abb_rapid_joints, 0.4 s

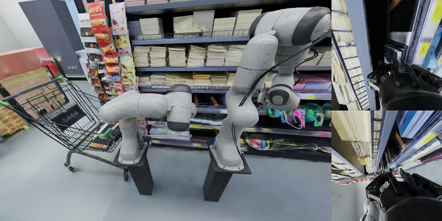R joints -97 0 36 -156 64 100 111, 322 -434 165, 62 70 -35, -23 -26 -94, 35. L joints 64 -74 -128 -151 -38 214 -152, 474 45 84, 93 2 -36, -36 2 -93, 23. Camera -526 -7 689, 80 11 -58, 10 -99 -6
T_ROB_R: MoveAbsJ [-97.2,0.1,35.7,-156.2,63.6,100.0,111.4], vmax, fine, tool0;
T_ROB_R: g_MoveTo 35.0;
T_ROB_L: MoveAbsJ [64.2,-73.6,-128.1,-150.9,-38.4,214.2,-151.5], vmax, fine, tool0;
T_ROB_L: g_MoveTo 23.3;

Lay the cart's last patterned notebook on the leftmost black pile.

T_ROB_R: g_MoveTo 35.1;
T_ROB_L: MoveAbsJ [61.8,-70.2,-128.1,-153.2,-39.3,213.5,-150.7], vmax, fine, tool0;
